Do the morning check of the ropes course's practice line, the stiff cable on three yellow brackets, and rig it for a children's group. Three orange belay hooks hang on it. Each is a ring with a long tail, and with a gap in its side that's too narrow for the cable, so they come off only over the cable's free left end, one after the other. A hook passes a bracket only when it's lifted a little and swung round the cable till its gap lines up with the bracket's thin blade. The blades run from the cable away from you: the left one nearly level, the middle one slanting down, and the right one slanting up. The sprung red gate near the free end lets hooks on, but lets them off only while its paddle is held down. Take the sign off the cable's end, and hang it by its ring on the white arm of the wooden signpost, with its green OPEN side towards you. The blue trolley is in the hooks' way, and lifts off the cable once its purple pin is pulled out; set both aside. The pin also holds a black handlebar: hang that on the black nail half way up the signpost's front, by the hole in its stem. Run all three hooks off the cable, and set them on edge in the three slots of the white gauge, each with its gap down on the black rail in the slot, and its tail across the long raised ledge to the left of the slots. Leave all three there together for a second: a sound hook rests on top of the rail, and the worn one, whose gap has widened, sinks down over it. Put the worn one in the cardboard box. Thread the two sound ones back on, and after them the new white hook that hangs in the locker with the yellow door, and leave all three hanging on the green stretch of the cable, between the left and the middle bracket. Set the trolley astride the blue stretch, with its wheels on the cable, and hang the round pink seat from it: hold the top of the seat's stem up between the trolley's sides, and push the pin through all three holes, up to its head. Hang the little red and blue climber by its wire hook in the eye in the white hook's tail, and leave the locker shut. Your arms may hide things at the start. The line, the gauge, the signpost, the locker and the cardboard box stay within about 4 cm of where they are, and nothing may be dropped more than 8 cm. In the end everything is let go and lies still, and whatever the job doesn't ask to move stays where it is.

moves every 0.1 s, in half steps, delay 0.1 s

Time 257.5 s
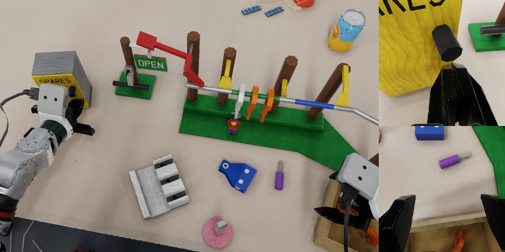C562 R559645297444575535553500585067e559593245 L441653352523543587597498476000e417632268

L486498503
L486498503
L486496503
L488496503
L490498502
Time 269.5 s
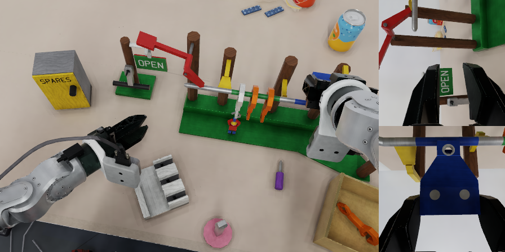C562 R552606331515565574402501519052e552577253 L480631326571523567495596472023e408616271

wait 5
R500508502
R499516504502498500490
R499524504
R496532501
R502540500494500501490
R502550500490500502490
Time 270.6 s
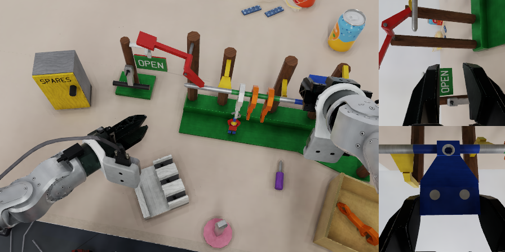C562 R551610331514565574402501518052e552578254 L480631326571523567495596472023e408616271

R502548500480500504490
R500542502475500506490
R504526499479502505490
R505512497491504504490
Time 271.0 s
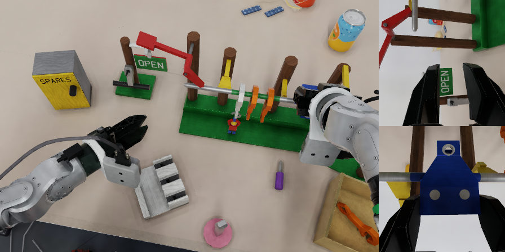C562 R551618332513574566401502517052e551579257 L480631326571523567495596472023e408616271

R505504497
R503502497
R502504498498500502515
R502504498498500502515
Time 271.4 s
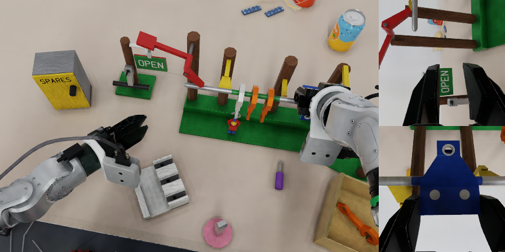C562 R551618332513574565402502518055e550578257 L480631326571523567495596472023e408616271

R494482473495502503511
R484464446491504504500
R469478435482510512500
R457506442474514520500
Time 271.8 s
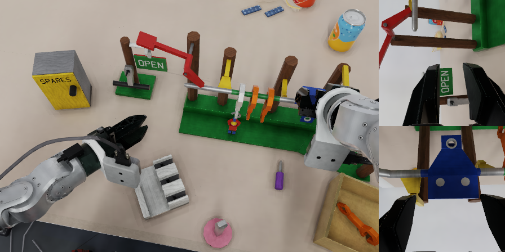C562 R551612325514577563403500523065e551577255 L480631326571523567495596472023e408616271

R454526451467518526500
R457528452467520526500
R457528454467520526494
R460528456469520525494
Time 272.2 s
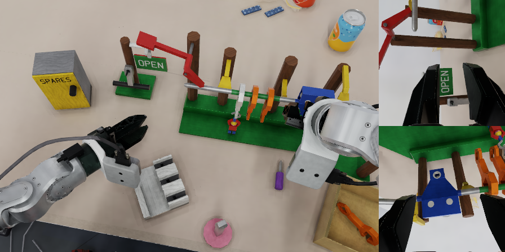C562 R544617317509589544408491537062e551576254 L480631326571523567495596472023e408616271

R458528456467520526493
R458528456467522526500
R456526456467522526495
R458526456469522525500
